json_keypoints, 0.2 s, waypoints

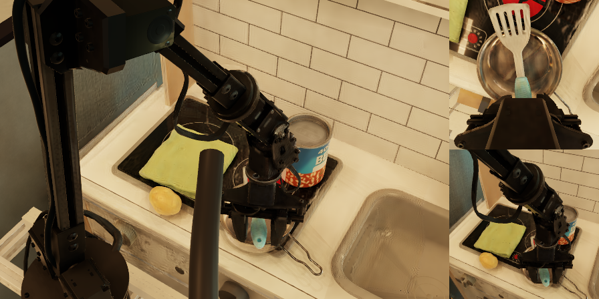R 204 -81 43, -7 -4 -100, 45 -89 0, 28. Camera -148 -269 601, 57 39 -73, 56 -83 0
{"arm": {"points": [212.7, -76.4, 162.5, 193.0, -59.5, 42.8, 214.6, -102.7, 42.9]}}

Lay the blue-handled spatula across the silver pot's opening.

{"arm": {"points": [212.6, -76.2, 164.9, 192.1, -56.1, 45.3, 216.1, -104.8, 45.3]}}
